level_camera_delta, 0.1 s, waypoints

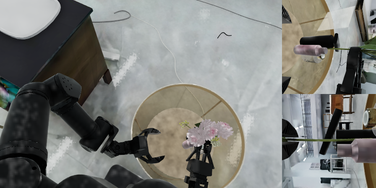R 256 759 114, 29 3 96, -96 0 29, 8. L 103 849 98, 90 42 13, 14 0 -99, 94. Camera 989, 0 93 37, 100 0 0

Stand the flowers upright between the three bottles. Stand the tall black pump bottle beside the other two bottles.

R500512499501501500492 L500499500500500500500
